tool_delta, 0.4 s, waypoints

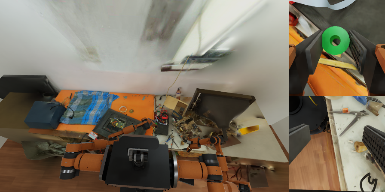R 375 1215 356, -44 89 14, 29 0 96, 67. L 134 1289 608, 42 87 26, 54 -1 -84, 33. Camera 1351, 0 78 62, 100 0 0

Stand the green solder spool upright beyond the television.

R500500500500500500501 L505500488500500500494
